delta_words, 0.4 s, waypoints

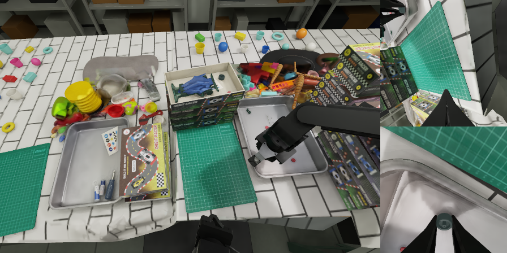R 246 551 207, 0 100 1, -57 -1 82, 20. L 52 483 14, 18 74 64, -21 67 -71, 0. Base. Camera 567, -1 86 50, 100 1 0

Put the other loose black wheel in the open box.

R left 9 up 51 away 8 tipnear 2 cw 3 tipright 1 close 12 L right 0 B500500500
